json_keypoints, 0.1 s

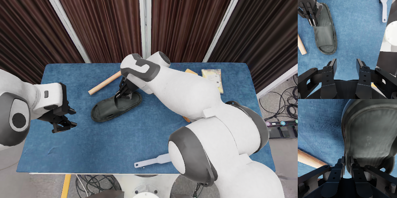R 572 174 44, -21 66 -72, -95 -31 -1, 9. L 369 285 269, 6 -22 -97, -96 -29 1, 40. Camera 199 -8 883, 39 3 -92, 6 -100 -1
{"right": {"points": [597.9, 94.5, 130.7, 586.2, 178.2, 44.3, 558.7, 169.1, 44.0]}, "left": {"points": [362.5, 311.6, 386.1, 340.8, 276.0, 269.7, 398.0, 293.4, 269.1]}}

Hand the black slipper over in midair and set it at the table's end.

{"right": {"points": [593.1, 92.6, 168.2, 576.3, 174.2, 81.2, 556.9, 167.8, 81.3]}, "left": {"points": [359.4, 268.9, 372.6, 342.8, 230.8, 256.1, 398.5, 252.7, 256.4]}}
